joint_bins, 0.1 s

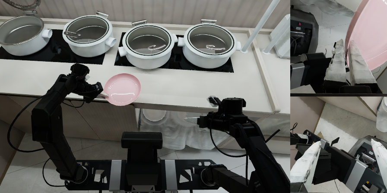R joints 3 68 -58 40 43 9, 198 -205 194, 40 71 -57, 34 -70 -63, 75. L joints -9 106 -91 53 -29 -40, 342 197 135, 24 -51 -82, 36 -74 57, 6. Camera -100 -18 864, 52 2 -85, 1 -100 -1

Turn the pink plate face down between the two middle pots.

129 147 113 138 140 130 179 116 133 114 140 125 139 0
